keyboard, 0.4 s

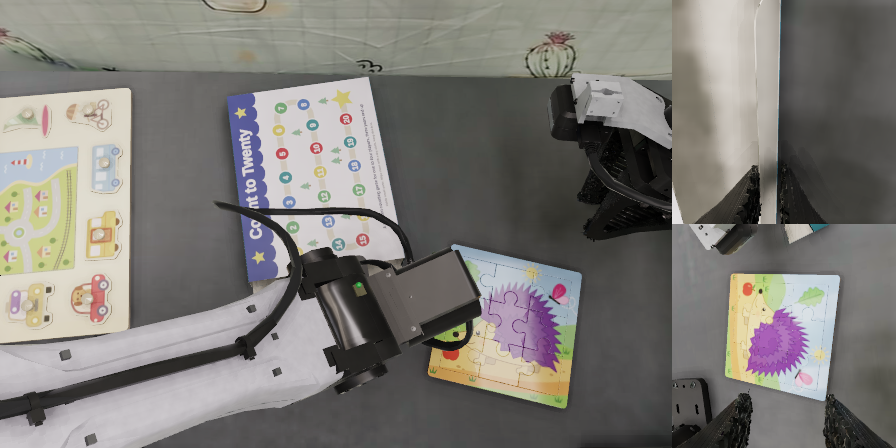R 221 464 153, -40 87 -30, 16 39 91, 38. L 0 603 97, -5 96 29, 16 29 -94, 12. Camera 620, 0 96 29, 100 0 0

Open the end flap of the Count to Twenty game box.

R> a1 f13 l2 x1 L> d1 r17 w4 k1 l1 z16
